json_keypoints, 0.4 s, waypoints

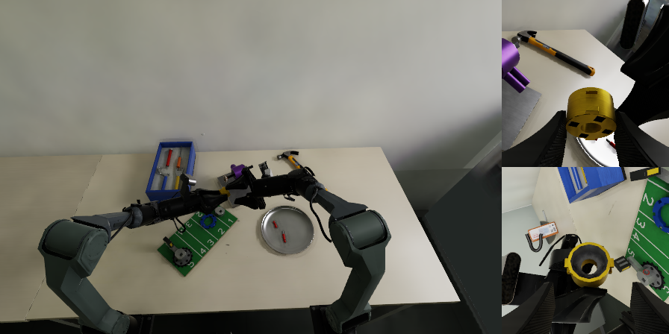R 346 -15 217, 15 89 -43, -31 -37 -88, 58. L 352 28 198, 40 -88 -26, -74 -48 48, 35. Camera -111 -55 895, 64 -2 -77, -4 -100 0
{"right": {"points": [328.2, -121.9, 268.8, 357.7, -0.4, 251.7, 333.5, -29.4, 183.1]}, "left": {"points": [304.1, 133.7, 229.2, 332.1, 15.0, 211.7, 372.9, 41.5, 185.2]}}

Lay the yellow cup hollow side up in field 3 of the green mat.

{"right": {"points": [338.5, -93.8, 255.3, 370.8, 27.0, 237.7, 346.8, -2.0, 169.1]}, "left": {"points": [304.1, 133.7, 229.2, 345.1, 23.5, 203.2, 359.8, 33.1, 193.6]}}
